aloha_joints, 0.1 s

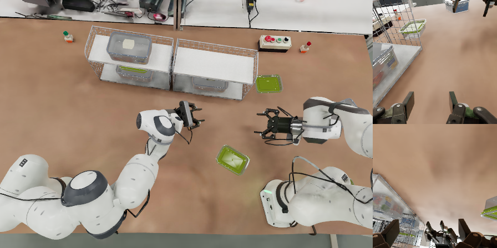R joints 39 -12 -47 -167 80 135 15, 340 -400 109, 23 77 -60, -97 15 -18, 87. L joints 69 -61 -125 -109 -150 136 125, 389 -132 68, 26 -82 -51, -96 -23 -13, 56. Camera -2 0 1176, 29 -5 -95, 1 -100 5
[1.203, -1.064, -2.184, -1.908, -2.615, 2.380, 2.173, 0.64, 0.675, -0.202, -0.820, -2.919, 1.394, 2.348, 0.266, 0.99]

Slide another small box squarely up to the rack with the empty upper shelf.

[1.262, -1.013, -2.242, -1.936, -2.656, 2.252, 2.152, 0.80, 0.428, -0.346, -0.917, -2.967, 0.936, 2.264, 0.318, 0.94]
